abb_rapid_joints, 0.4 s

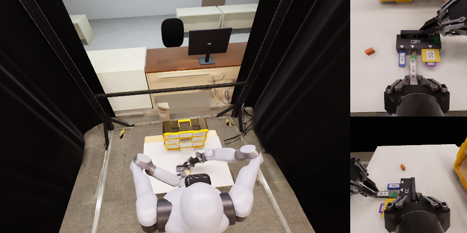R joints 14 52 -95 84 57 10 -28, 415 -7 48, 2 76 -65, 100 -2 0, 13. L joints -6 -72 95 -113 -125 -29 -75, 300 15 18, 41 0 -91, 0 -100 0, 18. Camera -80 74 1383, 63 -3 -78, -9 -100 -3
T_ROB_R: MoveAbsJ [14.2,51.8,-95.4,83.5,57.0,9.9,-27.8], vmax, fine, tool0;
T_ROB_R: g_MoveTo 12.9;
T_ROB_L: MoveAbsJ [-6.5,-71.9,94.8,-113.3,-125.1,-29.0,-74.8], vmax, fine, tool0;
T_ROB_L: g_MoveTo 17.6;

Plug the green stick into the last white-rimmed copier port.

T_ROB_R: g_MoveTo 3.4;
T_ROB_L: MoveAbsJ [-6.3,-72.1,95.2,-113.7,-124.1,-30.2,-75.4], vmax, fine, tool0;
T_ROB_L: g_MoveTo 3.0;
